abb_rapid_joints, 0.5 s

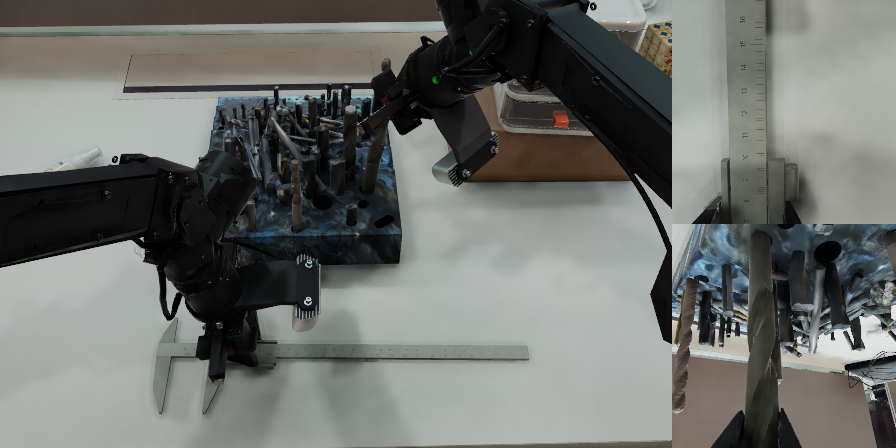R joints 22 118 116 -47 -14 163, 498 -71 195, 48 44 -75, -67 74 1, 16. L joints -28 115 79 -46 15 64, 324 78 14, -3 -30 -95, -100 5 1, 29. Camera -124 13 718, 66 -4 -75, -5 -100 1
T_ROB_R: MoveAbsJ [22.0,118.4,116.0,-47.3,-13.8,162.7], vmax, fine, tool0;
T_ROB_R: g_MoveTo 15.7;
T_ROB_L: MoveAbsJ [-28.0,114.7,79.1,-45.7,14.9,63.9], vmax, fine, tool0;
T_ROB_L: g_MoveTo 29.4;

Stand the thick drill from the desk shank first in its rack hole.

T_ROB_R: MoveAbsJ [21.6,118.7,114.9,-46.1,-15.1,160.8], vmax, fine, tool0;
T_ROB_R: g_MoveTo 0.0;
T_ROB_L: g_MoveTo 18.4;
